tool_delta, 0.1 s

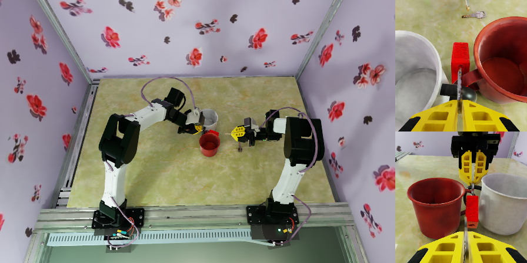R 156 861 492, -98 15 9, 8 -8 99, 3. L 4 872 523, 77 63 -9, -16 5 -99, 4. Camera 947, 0 86 51, 100 0 0

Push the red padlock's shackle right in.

R500500500500500500497 L511511495493503498496
